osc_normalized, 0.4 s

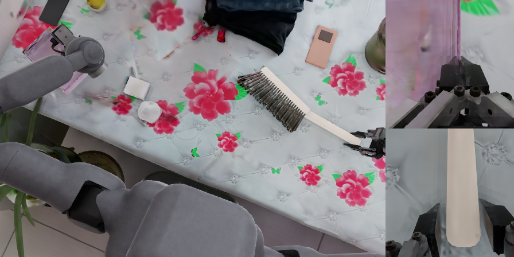R 457 -408 9, 4 64 -77, 100 -6 0, 38. L 387 592 75, 23 60 -77, 93 -36 0, 3. Camera 114 32 1093, 16 7 -98, 38 -93 0

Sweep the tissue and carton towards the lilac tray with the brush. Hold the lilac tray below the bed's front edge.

[0.002, 0.003, 0.004, 0.000, 0.000, 0.000, 1.00, 0.001, -0.001, 0.076, 0.000, 0.000, 0.000, 1.00]
